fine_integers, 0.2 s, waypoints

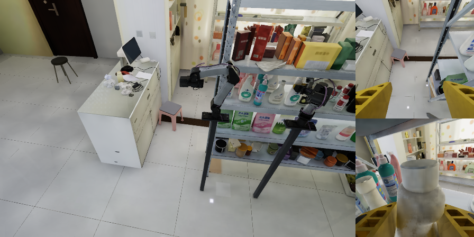R 265 -296 185, 84 54 -3, 54 -83 -13, 46. L 137 490 219, 86 0 -51, 0 -100 0, 69. Camera -1119 448 1031, 72 10 -69, 14 -99 0
26504,-29617,18490,-19207,-4383,-17869,4615,13737,49004,21938,27244,-37,15601,6890

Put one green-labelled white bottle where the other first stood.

27620,-29970,19336,-19053,-4135,-18613,2975,13741,49013,21952,27244,-39,15606,6966
